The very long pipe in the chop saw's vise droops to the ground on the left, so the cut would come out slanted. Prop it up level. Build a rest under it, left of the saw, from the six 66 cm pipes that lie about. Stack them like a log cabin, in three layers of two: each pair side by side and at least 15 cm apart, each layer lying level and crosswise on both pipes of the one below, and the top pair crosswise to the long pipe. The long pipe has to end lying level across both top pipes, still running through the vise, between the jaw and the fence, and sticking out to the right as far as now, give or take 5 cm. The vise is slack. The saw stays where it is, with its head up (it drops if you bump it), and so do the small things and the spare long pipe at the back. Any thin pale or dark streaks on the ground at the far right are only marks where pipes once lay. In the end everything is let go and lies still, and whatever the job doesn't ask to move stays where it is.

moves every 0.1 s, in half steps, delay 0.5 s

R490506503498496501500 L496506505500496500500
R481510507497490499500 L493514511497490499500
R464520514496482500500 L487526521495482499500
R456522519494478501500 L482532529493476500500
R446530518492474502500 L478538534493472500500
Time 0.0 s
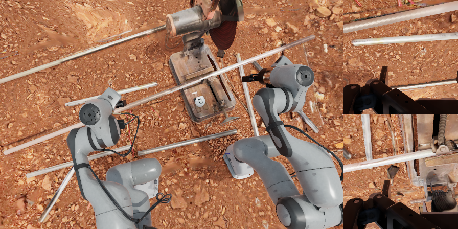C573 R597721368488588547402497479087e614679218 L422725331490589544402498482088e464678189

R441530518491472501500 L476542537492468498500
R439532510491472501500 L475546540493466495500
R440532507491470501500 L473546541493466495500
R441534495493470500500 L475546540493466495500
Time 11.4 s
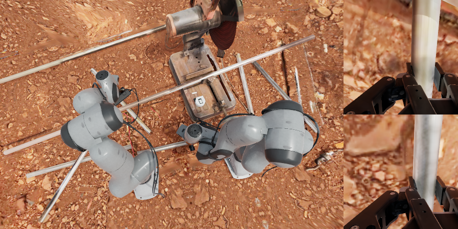C573 R524811297501600500522500403028e587653280 L406812371501600499424500436029e426667288

R495494503 L513502490500522500490
R495494503 L512504493500520500490
R498496504 L507506496500516500490
R498496504 L502510496503508501490
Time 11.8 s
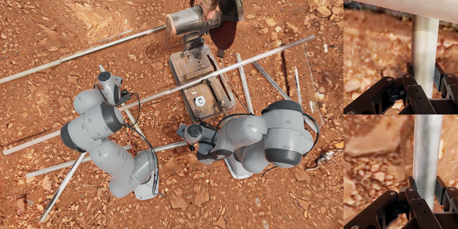C573 R524811297501600500522499403028e587653280 L408813369500600499413500450029e426666287

R498496504 L502514499503504501490
R498496504 L502512499
R498496501 L500506500
R498496501 L498498504
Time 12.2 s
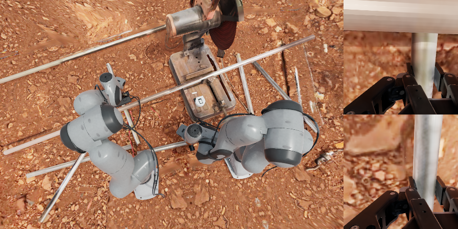C573 R524811297501600500522500403028e587653280 L410813368500600499407500463029e426666287

R498496501 L499500503498500501521
R498496501 L500500500498500501521
R498496501 L500502500500500500521
L502504496500500500515
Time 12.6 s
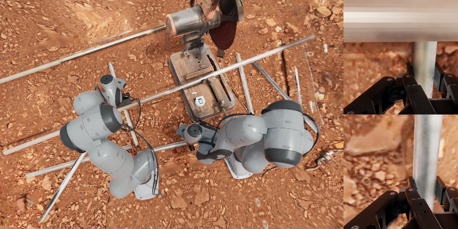C573 R524811297500600500522500403028e587653280 L411815367500600500407501465029e425667287

L501508495500500500506
L502506496
L502506496
L502506496
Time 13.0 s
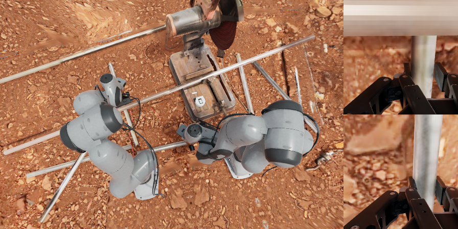C573 R523811297500600500522500403028e587653280 L410814368500600500406500465045e426667287

L501506497
L501506497
L502506499
L502506499
L502504499
L499504498
L499504498
L499504498
L502504499
L502504499
L502504499
L500504500
L500504500
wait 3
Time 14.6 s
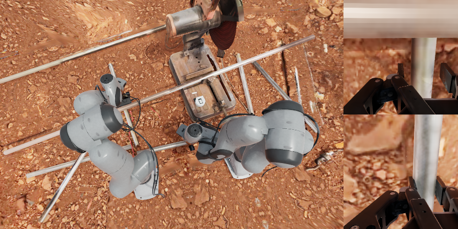C573 R523811297500600500522500403028e587653280 L410815367500600500406500465051e426666286

R488490503500504500490 L500486500
R475480505500506500490 L500466500
R457470509500510500490 L497450499
R450468510500514500490 L496448500
R444474514500516500490 L479450508499504498500
R441480518501516497490 L466446513501506497500
R461492513501510497490 L473462509
R458496515499514498490 L475464496499506498500
R448492519500520500490 L468460493499508498500
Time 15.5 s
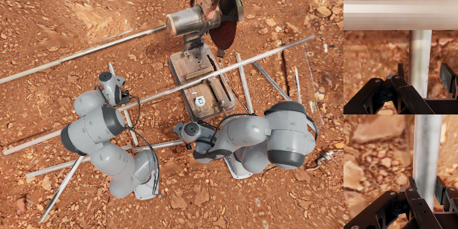C573 R516805298499600500515500401028e588653279 L409807368499600500407499464051e429663283

R455494517500514500490 L469462495
R460498514501516497490 L472468484501506497500
R462502515502524499490 L476472475501510497500
R455498515500526500490 L455458459502512499500
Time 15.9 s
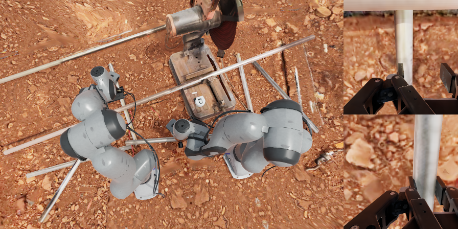C573 R507802301500600500505500400028e585653281 L403799370500600501405500468051e431661279

R464502514500526500490 L458458453500512500500
R492510507499528498490 L471472450501512497506
R499512503502530499490 L469476446501512497506
R513520502500528500490 L466476441502512499508
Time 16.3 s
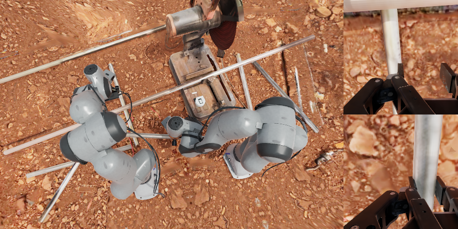C573 R498801304500600500490500401028e580655284 L396791368500600501404501473051e433659276

R520528502501528502490 L468478442502512499500
R526534508501524502490 L474484439502512499505
R522536510500522500490 L471488438502512499500
R516534519500520500490 L473492437502512499505
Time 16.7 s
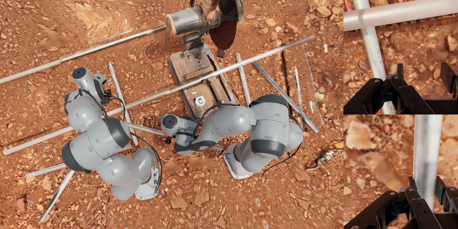C573 R494801305501600499469500405028e577656287 L387784357501600502402501482057e437656269

R512532525502520499490 L474492436502512499500
R506524538503520501490 L474494436500512500505
R501518546501520502490 L476496435500512500500
R495508551501520502490 L477498437501510497500
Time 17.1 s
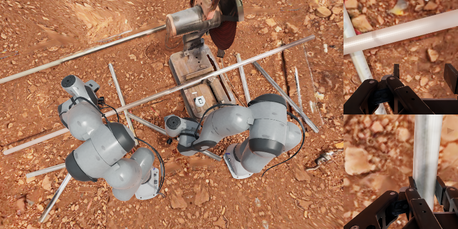C573 R499807305500600499452500412028e575657288 L380780345500600503400501491062e442654263

R495506551500518500490 L476498435502510499500
R491502552499518498490 L476498435502512499500
R490502554499518498490 L479500436502512499500
R488500558500518500490 L479502436502512499500
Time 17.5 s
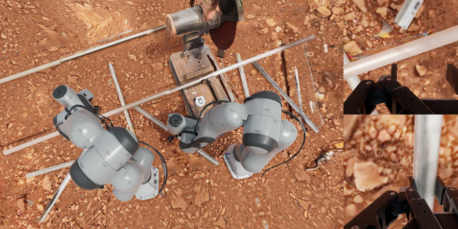C573 R501812312500600500439500421028e572658292 L373779332500600503400500500068e446653259

R489500557500518500490 L476502435502512499500
R490500559500518500490 L477502437500512500500
R488500563499518498490 L476502435500512500500
R485500566500520500490 L477502437501512502500
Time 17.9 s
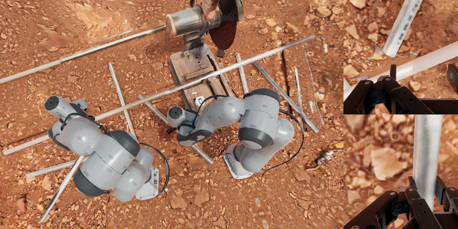C573 R500812323500600500429500430028e571660295 L368779319501600503400501508068e448652255

R485500566499520498490 L478502434503510501500
R485502569500520500490 L478504434502510499500
R485502569499520498490 L476506435502512499500
R485506569501520497490 L476506435500512500500
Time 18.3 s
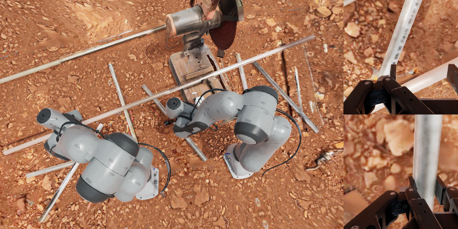C573 R498811335500600500420500440028e569661299 L362780306502600503401501516068e449652253

R487506565501518497490 L478506434500512500500
R489512553500514500490 L477506437500512500500
R492514542500512500490 L477508437502512499500
R496522525499508498490 L474508436502512499500
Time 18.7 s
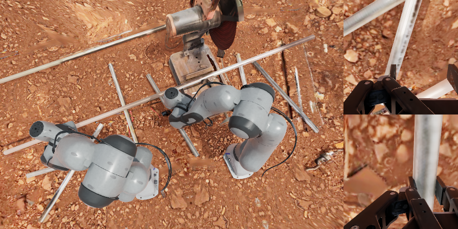C573 R495810348499600500412499453028e567664304 L357780292502600505403500524068e449652250

R497524515 L474508436502510499500
R500520507 L474508436500510500500
R502512508 L477510437500512500500
R501506506 L486506464500508500500
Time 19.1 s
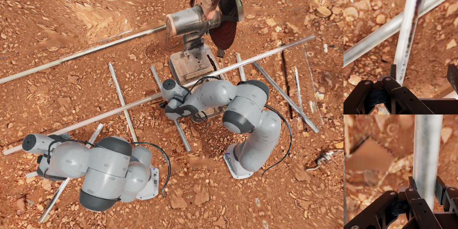C573 R492811359500600500407500463028e564668308 L352782279502600505405500532068e447652249

R503506505502500499522 L489506469502506499500
R503506505502500499522 L488508472502506499500
R503504505502500499522 L486510460502506499500
R506508503500500500515 L490506476
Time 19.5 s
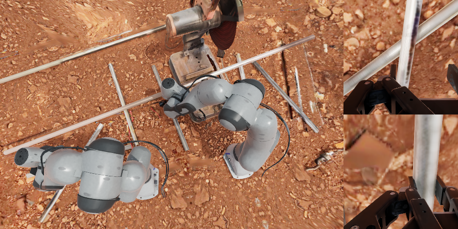C573 R492814360500600499407500464028e562670311 L347783265502600505408500540068e443652248

R508510502499500498505 L493504488502504499500
R505510501 L495506487
R505510501 L493508483
R505510501 L495506487502502499500
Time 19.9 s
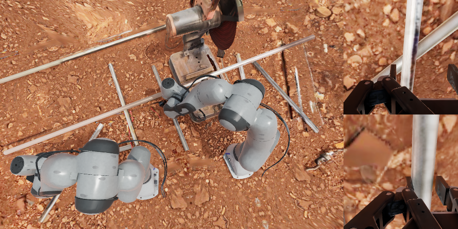C573 R491814361500600500407500464045e562670310 L344785257503600505410500543068e440652247

R505512501 L496504489502504499500
R505512501 L496506489
R505512501 L496506489500502500500
R505512501 L496504493
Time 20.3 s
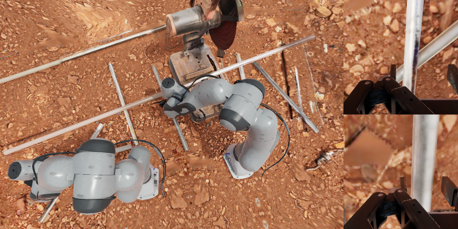C573 R491814361500600500407500464050e562670310 L343786254503600505411501545068e438653247

R505512501 L500502496
R504508502
hold
hold
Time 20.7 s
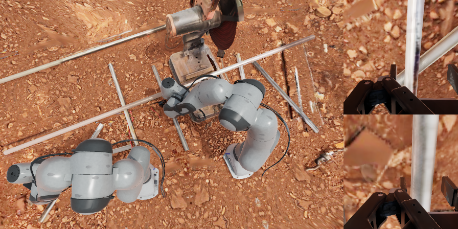C573 R491814361500600500407500464050e562670311 L342787252504600505411501547068e436653247

hold
R500484500 L503516501
R500468500 L504532502
R501452495 L505556504
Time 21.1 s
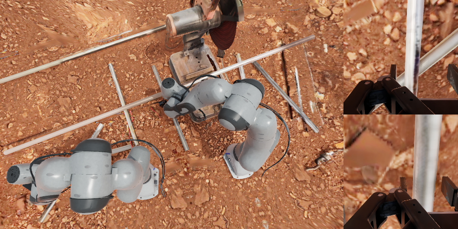C573 R492815361500600499407500464050e562670311 L342787251503600505412501547068e435653247

R504450486 L504566507
R504450467 L502568508
R505446453501500497500 L500566507
R514442448 L500550507
R522442455 L500538507
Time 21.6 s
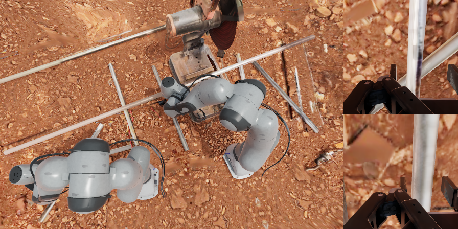C573 R492810361500600500407500464050e564668309 L343793251504600505412501547068e432654249

R522458471 L499520505
R527458470501500497500 L499514503503500501486
R532454467 L498510501503500501486
R531458473 L498506501501500502488
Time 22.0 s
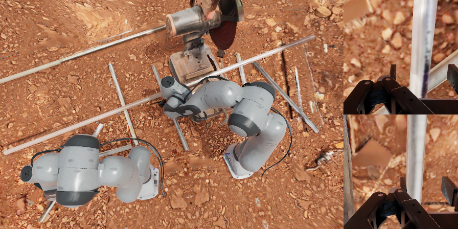C573 R492799353501600500407501464050e570662302 L344807252504600505412501547068e423657251

R535458477500498500500 L499504503500500500490
R540462477 L500502504500500500493
R531468482 L499500503500500500494
R533468485499498498500 L498500501500500500460
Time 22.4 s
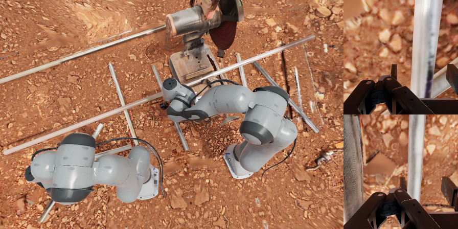C573 R497790348503600501407503463050e578657295 L344810253504600506412500547056e419659253

R531478489 L498500501500500500460
R532476491 L499500503500500500460
R525478492 L499500503500500500466
R519486493 L499500503500500500472
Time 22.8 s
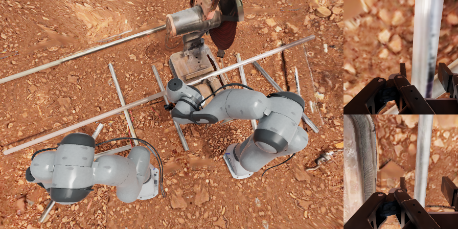C573 R504781344503600501407503463050e587654288 L344810253503600506412500547046e419659253

R511494496 L499500503500500500472
R507496496 L499500503500500500472
R502500496 L499492503
L499486503
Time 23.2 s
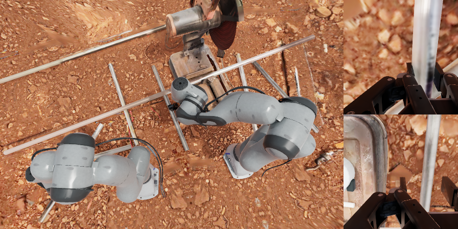C573 R509777343504600501408504462050e593652284 L343810253503600506412500547028e419659253

L500484500
L499480498
L500480496
L499478498
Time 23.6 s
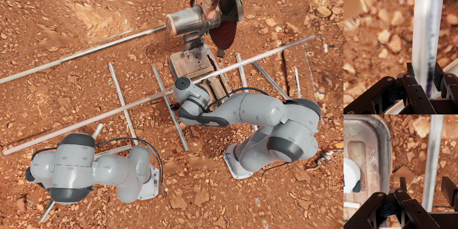C573 R511776343504600501408504462050e594652283 L343810253503600506412500547028e419659253

L499478498
L499482498
L499488498
L499492498
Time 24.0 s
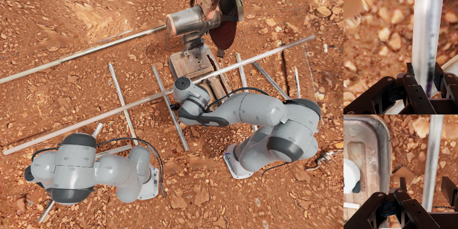C573 R511776342504600501408504462050e594652283 L344808253504600506412500547028e421658252

L499494498
L497494499
L497494499
L500496500
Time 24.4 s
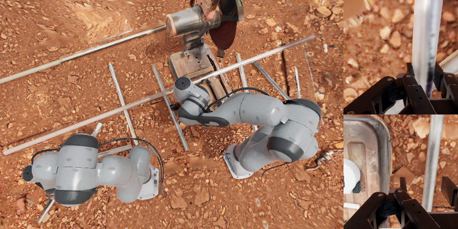C573 R511776342504600501408504462050e594652283 L344806253504600506412500547028e423657252

hold
hold
R513490499 L504486502498502501490
R529480497502498499500 L508476507497506502490
R550468499 L518460515493512504490
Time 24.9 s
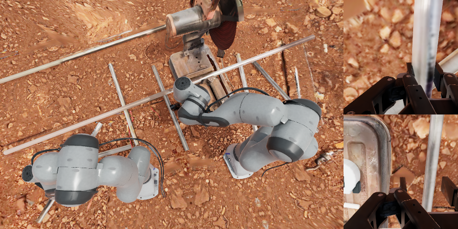C573 R511776342504600501408504462050e596652282 L344805253503600506412500547028e424657251

R561466501 L524452518491514505490
R567470507500498500500 L528452523494514506490
R565474508 L527456526498514504490
R566478510501496502500 L526460536498516501490
R567480512 L525458548500516500490
R570484513 L523460556501514502490
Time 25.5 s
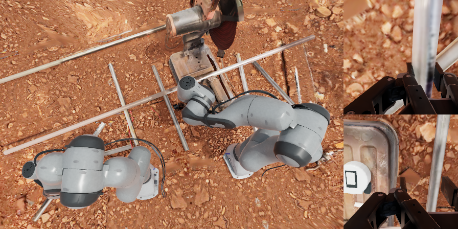C573 R519770342504600501408504461050e602652277 L346798256501600502416500554028e431655250

R569486515500498500500 L523466556501512502490
R567488516 L521474560500510500490
R570488517 L518474563500510500490
R570490517500498500506 L517474564501508502490
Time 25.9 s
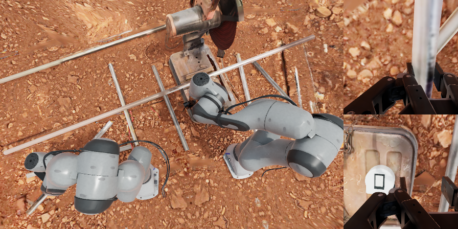C573 R533765343503600501409503459050e613653269 L352789263500600500423500563028e443652247

R568492518500496500506 L517476564503508501490
R568496518500496500508 L519480565503508501490
R568496518 L519482568503508501490
R571496519500498500505 L517484569501508502490
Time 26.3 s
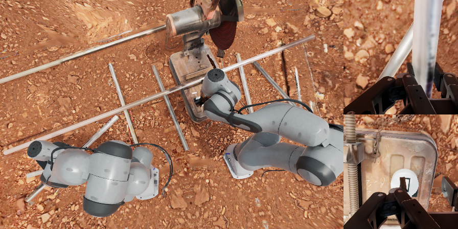C573 R547763346502600501409503458050e621656262 L357784275499600500428499570028e450652245

R571496519 L517484569500508500490
R571500519501498502505 L514488568503506501490
R568502518 L514490571503506501490
R571502519500498500506 L515496570503506501490
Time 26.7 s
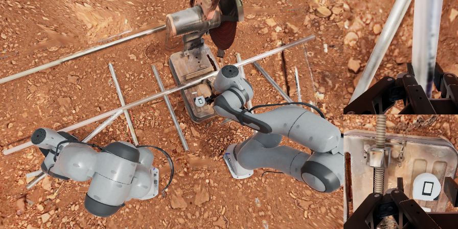C573 R561761349502600501410502456059e626659255 L361780289498600502433497574028e453652245

R569502520 L515496573503508501490
R569502520500498500500 L514500571503508501490
R569502520 L514502571503506501490
R571504519500498500500 L516504572504506502490
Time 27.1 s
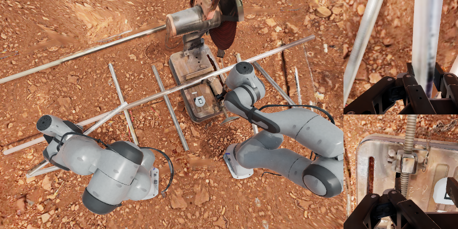C573 R575761353501600501411501455064e628661250 L365777302498600503437496578028e453652247

R571508519 L516504572504506502490
R569508520500498500500 L517506569504506502490
R570510521 L515510570504508502490
R569512522500498500500 L517512573505508501490
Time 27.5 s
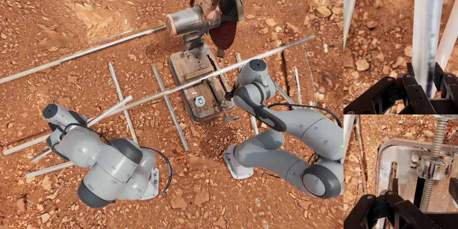C573 R589762356500600500411501454068e628662248 L369777316497600504442495581028e450652250

R570514521 L518512571505506501490
R569516522502496499500 L519512568505506501490
R570516521 L520514570504506502490
R570518521 L523518568505508501490
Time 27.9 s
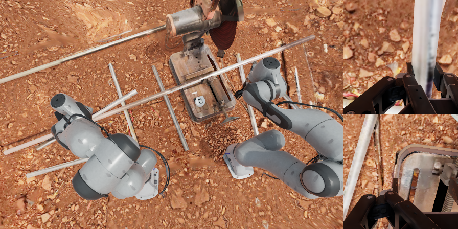C573 R603763359500600500412500453068e628662247 L373779330495600506446492584028e447652255

R570518521499498498500 L521520569506508503490
R570518521 L523522563506506503490
R570518521 L526524561506506503490
R572518520500498500500 L529524562507506505490
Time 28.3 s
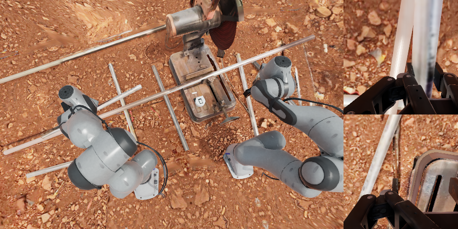C573 R616766363500600500413500451068e627661250 L377782344495599509451489586028e443653261

R569520520 L530526559509506504490
R568520521 L533526557509506504490
R566520522501498497500 L535526556509506504490
R568522521 L538526554509506504490
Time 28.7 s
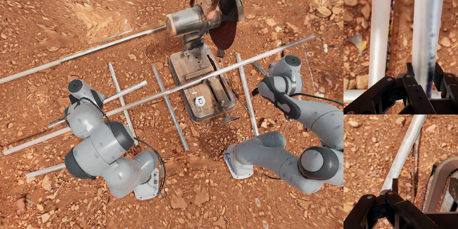C573 R630770366500600500413500450068e626659255 L383786357493599513456485588028e439655268

R569522520500498500500 L542526552509504504490
R568522521 L545524550509504504490
R569520522500498500500 L549520548509504504490
R568522521 L550520542509502504490
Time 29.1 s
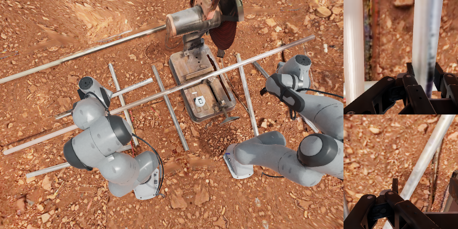C573 R644773370500600500414500449068e625656263 L390792368491598520461479589028e437658274

R569524520500498500500 L551520540509502504490
R569524520499496498500 L552524537509502504490
R569522522e440502611 L552526534511502503490
R565522520e405512639 L539526528511500503490
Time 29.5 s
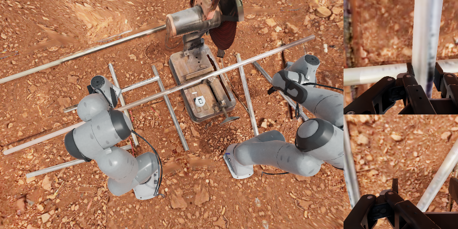C573 R657778373500600500415500448068e623655274 L400797377490596525465473589028e436660281

R542516513 L518514515506500503490
R546510519503498498500e446524587 L513514511506500503490
R557516515 L509516511506500503490
R572526509500498500500 L513526511
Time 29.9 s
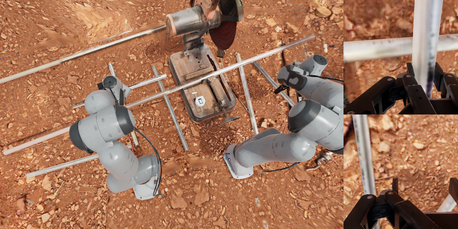C573 R671782376500600500416500446068e617654290 L412802384488594531467467588028e438663287

R537516516 L505520504
R525512515 L494502506
R532512507 L497500502
R536516507
